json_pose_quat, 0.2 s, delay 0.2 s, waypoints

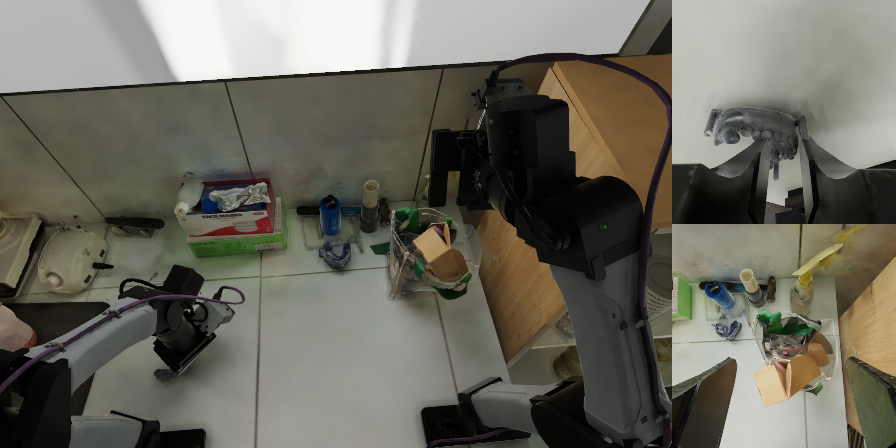R 276 -260 426, 84 -2 -54, -3 -100 -1, 87. L 161 274 16, -2 1 -100, -72 -69 0, 23. Camera -93 -47 893, 55 -3 -83, -8 -100 -2
{"right": {"position": [0.276, -0.260, 0.426], "rotation": [0.003, 0.876, -0.016, 0.482], "gripper": 0.087}, "left": {"position": [0.161, 0.274, 0.016], "rotation": [0.002, -0.920, 0.391, 0.009], "gripper": 0.023}}

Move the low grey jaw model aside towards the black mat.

{"right": {"position": [0.278, -0.256, 0.423]}, "left": {"rotation": [0.008, -0.920, 0.391, 0.005], "gripper": 0.063}}
